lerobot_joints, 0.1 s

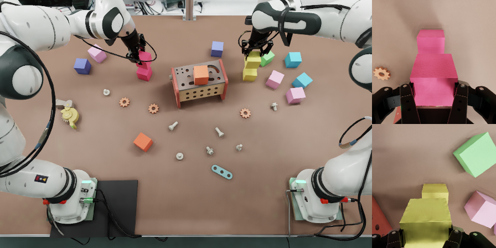R joints -1 36 25 -90 -10 110 30, 587 -297 135, -25 -1 -97, -5 -100 2, 58. L joints -11 27 -13 -104 -9 130 -88, 583 241 141, -10 -22 -97, 95 -33 -2, 53. Camera -87 27 1040, 35 0 -94, 0 -100 0
{"right_j1.pos": -1.1, "right_j2.pos": 36.4, "right_j3.pos": 25.3, "right_j4.pos": -89.9, "right_j5.pos": -10.1, "right_j6.pos": 109.7, "right_j7.pos": 29.6, "right_grip.pos": 66, "left_j1.pos": -11.0, "left_j2.pos": 27.2, "left_j3.pos": -13.1, "left_j4.pos": -103.5, "left_j5.pos": -9.0, "left_j6.pos": 129.6, "left_j7.pos": -87.9, "left_grip.pos": 60}

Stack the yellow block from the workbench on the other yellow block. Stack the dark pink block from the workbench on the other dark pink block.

{"right_j1.pos": -3.4, "right_j2.pos": 33.6, "right_j3.pos": 25.7, "right_j4.pos": -95.5, "right_j5.pos": -8.5, "right_j6.pos": 113.5, "right_j7.pos": 28.8, "right_grip.pos": 20, "left_j1.pos": -10.1, "left_j2.pos": 27.7, "left_j3.pos": -13.3, "left_j4.pos": -105.3, "left_j5.pos": -9.6, "left_j6.pos": 132.5, "left_j7.pos": -85.8, "left_grip.pos": 14}
